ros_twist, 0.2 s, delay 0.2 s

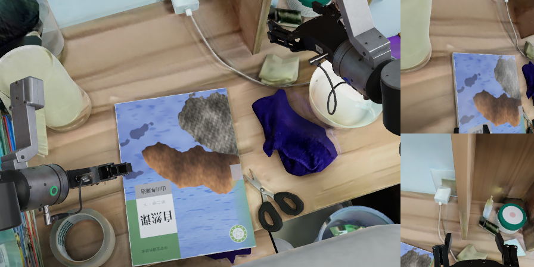R 471 -224 195, 82 11 -56, 13 -99 0, 70. L 360 119 63, 18 -54 -82, -19 -84 51, 39. Camera 111 48 865, 32 -10 -94, -31 -95 0

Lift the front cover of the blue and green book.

right_twist: {linear: {x: 0.000, y: 0.000, z: 0.000}, angular: {x: 0.00, y: 0.00, z: 0.00}}
right_gripper: {position: 0.070}
left_twist: {linear: {x: 0.001, y: -0.009, z: -0.016}, angular: {x: -0.06, y: 0.04, z: 0.05}}
left_gripper: {position: 0.040}
